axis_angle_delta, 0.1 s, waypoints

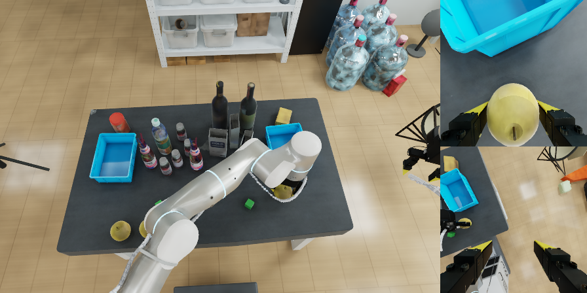R 428 -635 406, 0 0 -100, -34 -94 0, 69. L 527 -308 43, -1 0 -100, -34 -94 0, 71. Camera 95 -17 1204, 50 -2 -87, -4 -100 0

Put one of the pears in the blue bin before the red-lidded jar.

right position: 0.0 0.0 0.0; rotation: 0.68 -0.52 -0.52 0.1; gripper: 7.0
left position: 0.0 0.3 0.9; rotation: -0.49 -0.42 0.77 0.2; gripper: 6.2
